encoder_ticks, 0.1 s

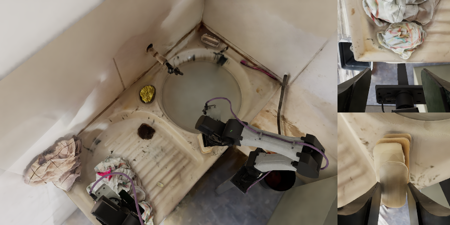R joints 19 66 47 -51 15 51, 217 -174 99, 38 -14 -91, -55 -83 -10, 33. L joints 9 72 77 -71 3 9, 241 262 215, 40 1 -92, 0 -100 -1, 66. Camera 122 173 1214, 25 -27 -93, -73 -68 0
2262,2797,2578,1464,2219,2627,33,2151,2869,2924,1236,2088,2147,66

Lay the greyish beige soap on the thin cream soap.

2260,2794,2587,1455,2226,2612,23,2151,2869,2924,1236,2088,2147,66
